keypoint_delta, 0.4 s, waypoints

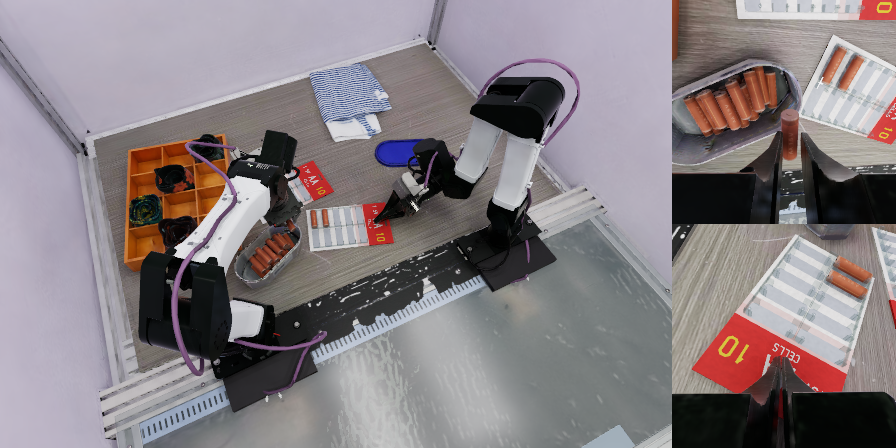R 106 852 522, -85 27 -46, -53 -25 81, 0. L -110 753 466, -7 90 43, 85 -18 50, 13. Camera 873, 0 86 51, 100 0 0

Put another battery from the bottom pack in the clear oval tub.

R515517492504511501504515502 L453519465461511469489503475
